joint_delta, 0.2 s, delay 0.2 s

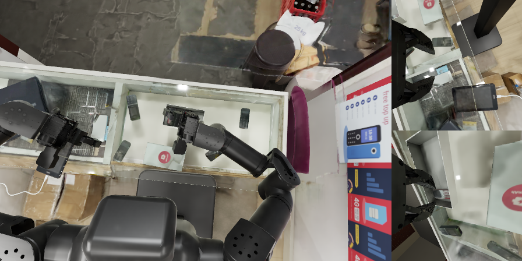R joints -42 -36 66 -107 65 -18 56, 443 16 35, 40 39 -83, -1 91 42, 42. L joints -98 81 -107 -119 -42 -70 -53, 278 332 102, 0 0 -100, 37 93 0, 67. Camera 215 -100 1006, 15 0 -99, 10 -100 1

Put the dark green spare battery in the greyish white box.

R468456468444420459552501 L500500500500500500500501
